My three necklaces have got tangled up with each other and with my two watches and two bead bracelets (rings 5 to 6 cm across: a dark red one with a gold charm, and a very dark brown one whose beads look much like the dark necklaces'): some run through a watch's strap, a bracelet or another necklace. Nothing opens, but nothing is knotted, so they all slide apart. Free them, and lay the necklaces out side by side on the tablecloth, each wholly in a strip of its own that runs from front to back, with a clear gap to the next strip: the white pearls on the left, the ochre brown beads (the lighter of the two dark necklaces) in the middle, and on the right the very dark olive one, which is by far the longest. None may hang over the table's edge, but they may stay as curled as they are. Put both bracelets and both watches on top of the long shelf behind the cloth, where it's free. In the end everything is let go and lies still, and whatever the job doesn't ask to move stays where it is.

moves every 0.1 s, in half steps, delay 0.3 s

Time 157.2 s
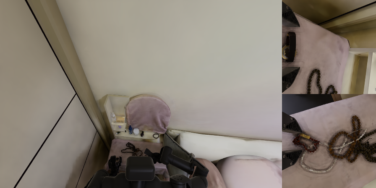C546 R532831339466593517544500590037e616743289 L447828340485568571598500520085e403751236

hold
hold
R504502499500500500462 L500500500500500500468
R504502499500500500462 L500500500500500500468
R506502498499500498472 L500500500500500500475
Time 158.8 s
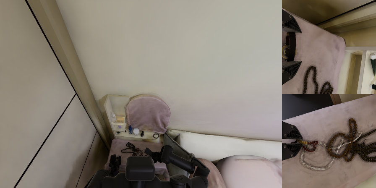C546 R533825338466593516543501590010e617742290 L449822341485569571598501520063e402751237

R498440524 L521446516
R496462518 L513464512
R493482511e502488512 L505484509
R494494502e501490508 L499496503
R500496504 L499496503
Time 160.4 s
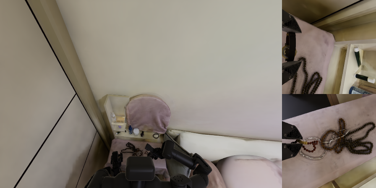C546 R533811344467592519547499588010e617738294 L453809344485569571598500520063e402753240

R493470567505536507491e490494525
R499468571507536506491
R496470568507534506491
R494470569507534506491
R491482572504530505491
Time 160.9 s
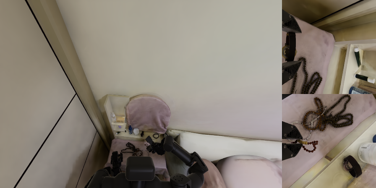C546 R531803360469589533571499570010e613742298 L453809344485569571598500520063e402753240

R490496570501524504491
R491502557501516502491
R493508543500510500491
R495512538502508499491
R494512534502508499491
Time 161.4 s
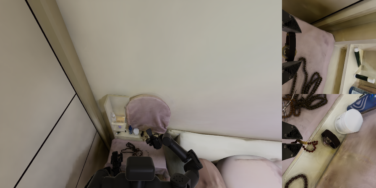C546 R530799378475587543587501549010e606744304 L453809344485569571598500520063e402753240

R493512526
R495508521500504500491
R498504511
R498508507
R498512507
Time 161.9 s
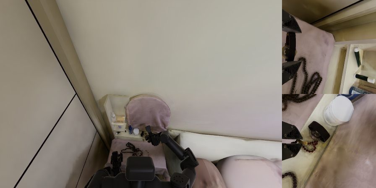C546 R529801385478587545590500544010e601746308 L453809344485569571598500520063e402753240

R498514505
R498516505
R498516505
R498510501498500501515
R497504499498500501515
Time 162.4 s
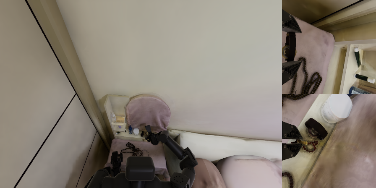C546 R529803388479586546590500543010e600746308 L453809344485569571598500520063e402753240

R497502499500500500512
R497500499500500500505
hold
hold
hold
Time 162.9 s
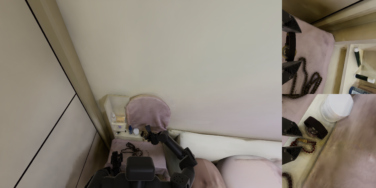C546 R529805388478587545590500543022e600746308 L453809344485569571598500520063e402753240

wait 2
R504482494 L525490516500506500490
R508464488 L548480531500512500490
R513452489 L565472542501516497490
R512468498 L540480528502510499490
R531478491502494499500 L540480528502510499490
R553480476502488499500 L554480531500514500490
R569476474501488497500 L564472540501514497490
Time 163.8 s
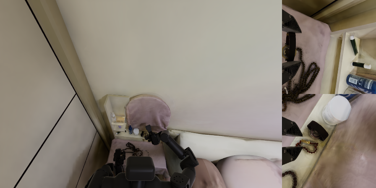C546 R530798386478587545590501543023e603744307 L462805350490568572599501513063e406760248

R545486483501494497500 L540484526501510497490e533528526
R543486484502492499506 L540484526502510499490e537526525
R553484471500488500505 L550482530500512500490
R575480472501488497500 L562474539502514499490
R549486482501492497500e543458471 L540482528502510499490
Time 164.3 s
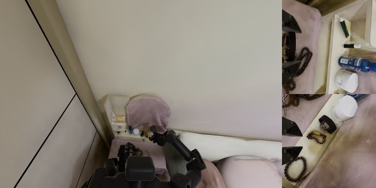C546 R540794380474586543586500551024e611739302 L472801356498568573600500503063e412766256

R548488480501494497500e541452467 L543488524500510500490
R554484473500488500500 L557492526500514500490e555524537
R573478473501488497500 L568488534501516497490e559524544
R549486482501494497500 L544492522499510498490
R546488481499492498506 L544496522500510500490
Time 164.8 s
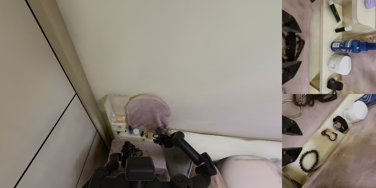C546 R552790374470586540580501559027e622730293 L484797362505568573600501493063e420772266

R553484470498488501506 L560500522500514500490
R574478470501488497505 L574498528500516500490
R548488480501492497500 L549498518500512500490
R547490478501494497500 L549498518500512500490
R553486470500488500500 L560500522498514501490
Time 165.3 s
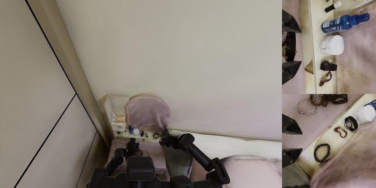C546 R565786368466586537574501567032e631717282 L497796369513568572598500483063e430775276

R575484466499488496500 L574498528500516500490
R550494473499494496500 L549498518500512500490e507492547
R523500487 L549500516500512500490e504488550
R502504495 L559500525500514500490
L573496528500516500490
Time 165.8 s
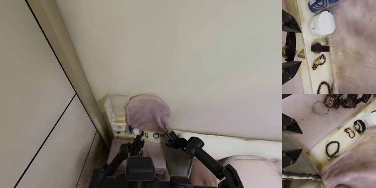C546 R580781362463586535568499574033e635701269 L512795374521568570596500471063e438775288

L545496517501510502490
L546500519501510502490e506482549
L557506528500514500490e507474564
L559502533500514500490
L548508537501508502490
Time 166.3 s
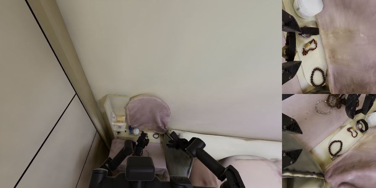C546 R580782361463586535567499574033e635699268 L524795380527568568593500463063e442772298

L543514540
L530516534e504474545
L521514528e496474542
L512516527
L514514520
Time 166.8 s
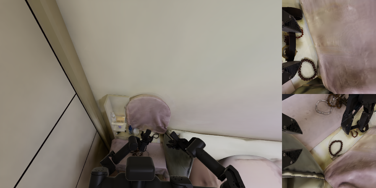C546 R580782361464587535567499574033e635699268 L536797388532568566590499456063e446767309

L515512516
L511508513e495482526
L507506506e488482526
L500508506
L503512503
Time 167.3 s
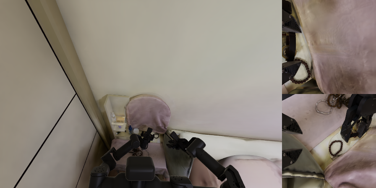C546 R580782361464587535567499574033e635699268 L540800394533568566590499456063e447763315

L504514505
L504514505e492488514
L505510502e491486516
L499506503501502502514
L500502500500502500511
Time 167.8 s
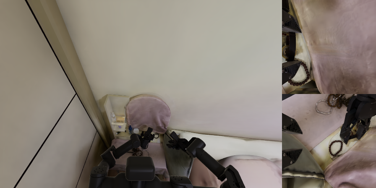C546 R580782361464587535567499574033e635699268 L540802396532568566590500456063e446761318

L501500497500502500509
hold
hold
hold
hold
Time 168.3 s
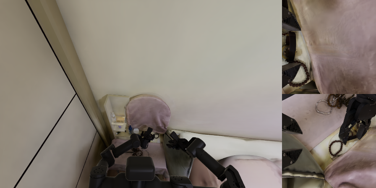C546 R580782361464587535567499574033e635699268 L540803396532568566590500456072e444760320

L487472471
L475444443
L479464433498504501491
L489498430494508502491
L492514443494506502493
L496522448494506502486
L497534441493508505488e480506486
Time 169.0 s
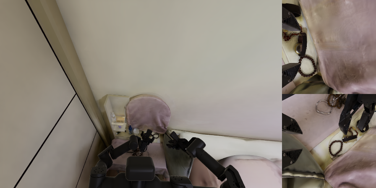C546 R580782361464587535567499574033e635699268 L536797383533570564588500453067e439761317

L496542433493510505491e479506484
L497540435495510504485
L497542435493510505487
L499540434493510505490
L497540435493510505484
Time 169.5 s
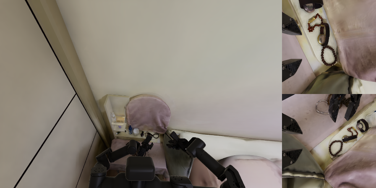C546 R580782361464587535567499574033e635699268 L535804369536573558585501447051e435764312

L499540434493510505487
L498536443495508504491
L499526458496506501500
L497528475496504501495
L500530487498502501495
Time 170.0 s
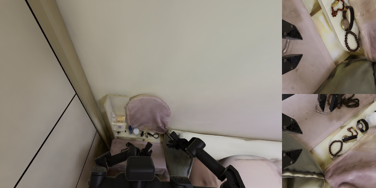C546 R580782361464587535567499574033e635699268 L535813355537577551581501441032e432766307

L496532491
L496528491
L497524493
L497520493
L497518493
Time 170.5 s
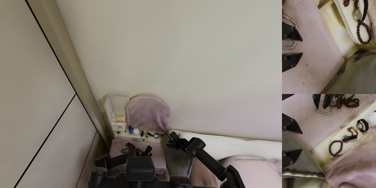C546 R580782361464587535567499574033e635699268 L535819350538578549579500438027e431767305

L496518495498502501500
L496518495
L496514500
L497508499
L499506498
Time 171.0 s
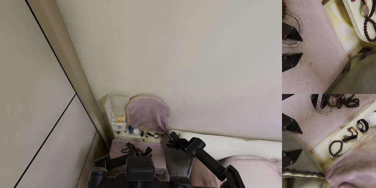C546 R580782361464587535567499574033e635699268 L535823348539579548578499438026e430768303

L499504498
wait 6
L499506503
L499512503
L498512501
L499512498501502502500
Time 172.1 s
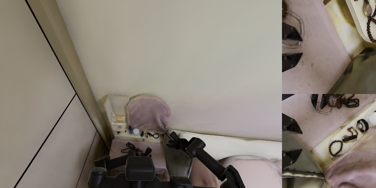C546 R580782361464587535567499574033e635699268 L535825348539579548578500438026e430768303

L498514501
L498512501
L499510503
L501512502
L500510500
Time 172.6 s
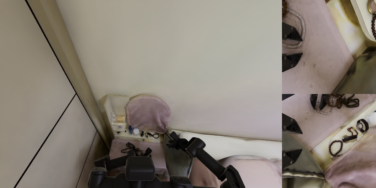C546 R580782361464587535567499574033e635699268 L535828348539579548578500437026e430768303

L500510500
L500512500
L500510500
L500500500
L500500500500500500500
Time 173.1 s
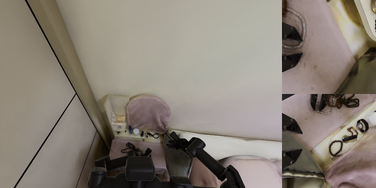C546 R580782361464587535567499574033e635699268 L535830348539579548578500437026e430768303

hold
hold
L498502501500500500474
L498502501500500500474
L499502498500500500482
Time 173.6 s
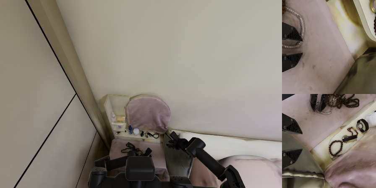C546 R580782361464587535567499574033e635699268 L536830349539578549578500437026e430768303

hold
hold
hold
hold
L516496498
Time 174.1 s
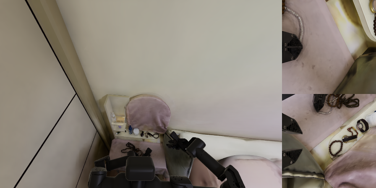C546 R580782361464587535567499574033e635699268 L536830349539578549578500437000e431768303

L534492500
L549488499500504500500
L550482503
L553480504501506497500
L554480501501510497500
L553478504502510499500
L555478503501510497500
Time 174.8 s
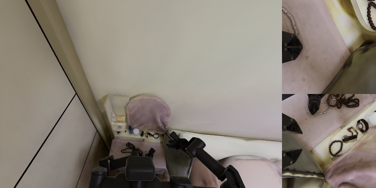C546 R580782361464587535567499574033e635699268 L544828348540578548577500436000e438769304

L535484502501506497500
L529480502
L535472502502504499500
L544456503e533486524
L535452508e531484525
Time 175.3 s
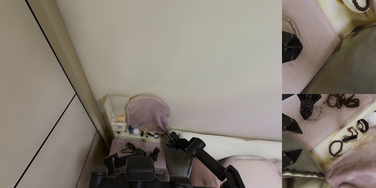C546 R580782361464587535567499574033e635699268 L555825348543578545572500431000e447768308

L524468506
L510486505
L501496504
L501494504
L501494504
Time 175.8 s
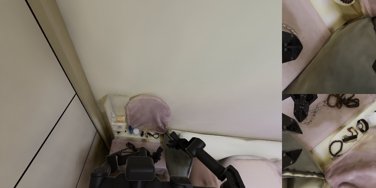C546 R580782361464587535567499574033e635699268 L562818348545577545571500429000e453766311

L503494503
L501494504
L501496504
hold
hold
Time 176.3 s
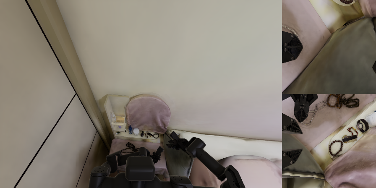C546 R580782361464587535567499574033e635699268 L562818348545577545571500429000e453765311

hold
L489472504505494496500
L478444510510490492500
L473432508509488490500
L482456504506492493500
L482456504505492492500
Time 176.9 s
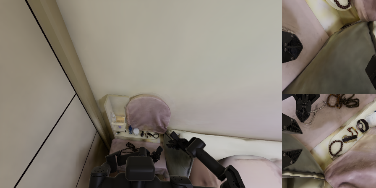C546 R580782361464587535567499574033e635699268 L560814349544575548573501431000e451766311

L474446510507488491500
L470436511509486490500e474500499
L482460504506492493500e482496504
L478462510509490495500
L466452517511484494500
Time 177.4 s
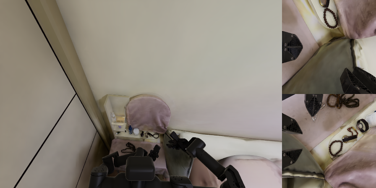C546 R580782361464587535567499574033e635699268 L554799352544568558579501439000e445767309

L462446518512484491500
L458452524512482491500
L453458528512478493500
L455464528511478494500
L452466526511478494500e491514471
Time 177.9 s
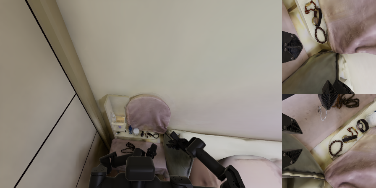C546 R580782361464587535567499574033e635699268 L545786358539558571587501451000e440767308

L447466530511478494500e489516466
L452472525509480495500
L444478521507482497500
L436484518506484498500
L434486518504484499500e478512457
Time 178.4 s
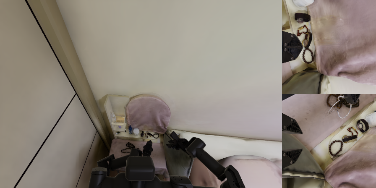C546 R580782361464587535567499574033e635699268 L534777365528549582595501467000e437769303

R473508502498496501500 L432492513501486497500e478516446
R446516503498492501500 L429500505499488496500
R427514506501490502500 L424502507500488500500
R452504507503492501500 L452502503500492500500e483508459
R453506507503494501500 L452502503500492500500e490510450
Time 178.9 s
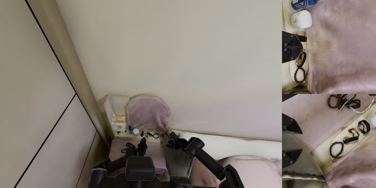C546 R577784361463587532566500575033e635702270 L518773369517545587598500481000e431771295

R445512506502492499500 L439504502497490499500
R429514503501490502500 L424502507500490500500
R453508505501494502500 L450502504500494500500e483502459
R453508505500494500500 L449504502498492501500e495506453
R445512508501492497500 L437506502495488498500
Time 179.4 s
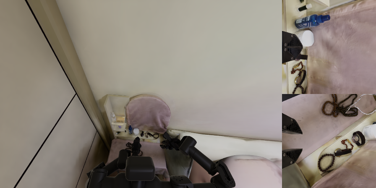C546 R563787361461587530561500579033e632714278 L502773371510545589599500489000e423771287

R428514508501490502500 L424504507497488499500
R453510507501494502500 L448502504500492500500
R455510506502494499500 L449504502498492501500e497502463
R447514507502492499500 L439506503496490500500e500504455
R429516503501490502500 L423506505494486500500
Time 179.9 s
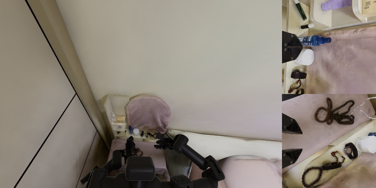C546 R548791362458587527555501583033e626726289 L486774373502546589600500498000e417770278

R456510503 L448504504496490500500
R455510504500494500500 L446504505497490499500
R447514507499492498500 L437508504496488500500e495498470
R431516504500490500500 L424506507494486500500e501500470
R455508506 L450506504496490500500
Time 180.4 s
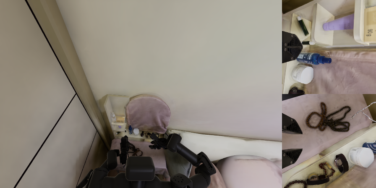C546 R537795363457587525551500586033e620732296 L473774374495549587600500505000e414769272

R455510504500494500500e478498532 L447504507498490501500
R447514507500492500500e470498539 L438508506496490500500
R434516506500490500500 L422506508494486500500e497498482
R455510504 L446506505496490500500e510504486
R453512505500494500500 L479504501
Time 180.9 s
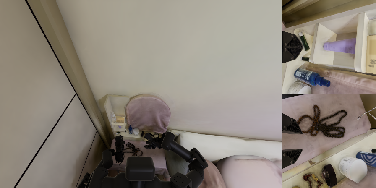C546 R522799364456587521544501590033e611737305 L457776376487553584599500516000e413768266

R443518508501492497500e462500536 L497504499
R430520503500490500500e455498540 L499504498
R434524506500492500500 L499504498
R439532508499492498500 L499504498e518508496
R436532505499492498500 Le519510495
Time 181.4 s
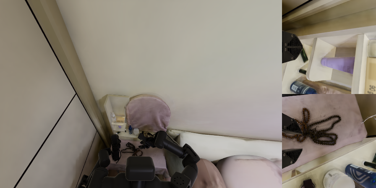C546 R509803364455587518539501592033e602739312 L450776377483554583598500520000e413768264

R440534505500492500500
R443538507500494500500
R453538505499494498500
R463524503
R480524503 Le521510499
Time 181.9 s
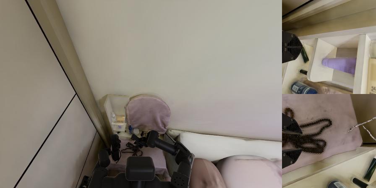C546 R494811366454588515533501594033e590741319 L450777376483554582598500520000e415769264

R489528504 Le523510498
R491530499
R493526498499498498500
R493518498
R494514500
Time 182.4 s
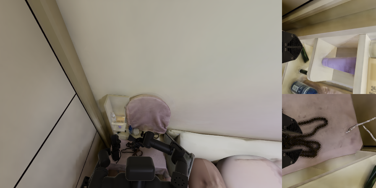C546 R487819367455588514531500595033e583743321 L450776376483554582598500520000e417770263

R494512502 Le519508499
R496514500 Le519508499
R496514500
R496512500
R498506501
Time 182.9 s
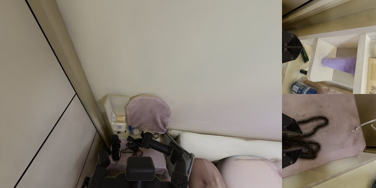C546 R485823367455588514530500595033e581744321 L450777376483554582598500520000e418771263

hold
hold
hold
hold
hold
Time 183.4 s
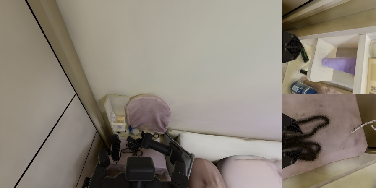C546 R485825367455588514530501595033e580745321 L450777376483554582598500520000e419771262

hold
hold
hold
hold
hold
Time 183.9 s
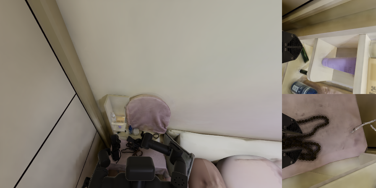C546 R485825367455588514530501595033e580745321 L450777376483554582598500520000e419771262

hold
hold
hold
hold
hold
hold
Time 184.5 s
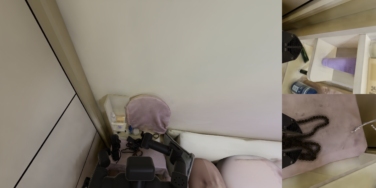C546 R485825367455588514530501595033e580745321 L450777376483554582598500520000e419771262

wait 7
R498506501500496500505
R496512501501494497505
R496510501
R492508501500494500500
R494510502500494500500
R500510504
R496510501
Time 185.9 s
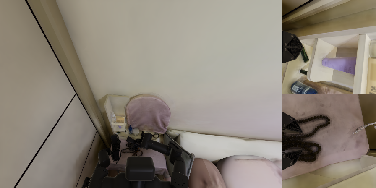C546 R484827367455589512526500597037e579745321 L450777376483554582598500520000e419771262

R498512501
R499510498
R499512496
R499514496
R502516495
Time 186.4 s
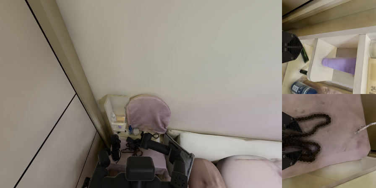C546 R484829368455589512525500597037e578744322 L450777376483554582598500520000e419771262

R500500500500500500500
R500500500
hold
hold
R502502499500500500462
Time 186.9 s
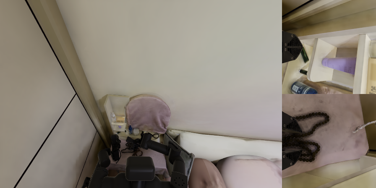C546 R483829369454588513525499597038e578745322 L450777376483554582598500520000e419771262

R502502499500500500462
R500504496498500501472
R502504495497500499491
R503504497499500498493
R503504497499500498493
R503504497500500500493
